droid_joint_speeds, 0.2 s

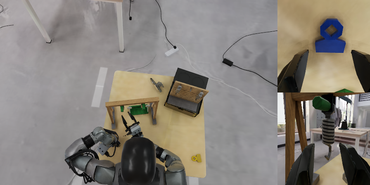R joints -37 -10 60 15 13 -30 -30, 290 91 151, 77 56 31, 59 -81 -1, 32. L joints -40 70 -39 -29 72 -73 -44, 174 147 16, 14 -12 -98, 65 76 0, 60. Camera 9 22 1073, 42 1 -91, 7 -100 2

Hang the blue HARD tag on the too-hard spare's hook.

[0.00, 0.00, 0.00, 0.00, 0.00, 0.00, 0.00, 0.60, 0.04, -0.10, -0.04, 0.08, 0.24, 0.01, 0.13, 0.27]
